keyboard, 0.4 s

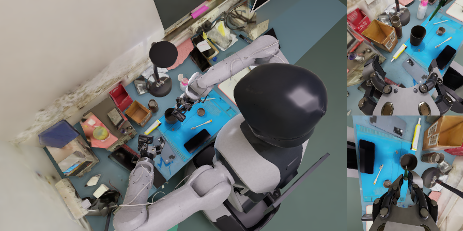R 23 1087 335, -38 90 -21, -78 -20 60, 12. L -118 1108 176, 12 54 83, 99 -1 -14, 120. Camera 1296, -1 96 27, 100 1 0

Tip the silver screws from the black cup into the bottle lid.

R> a5 f3 s1 q1 x12 L> a8 r8 s11 k3 q1 j1
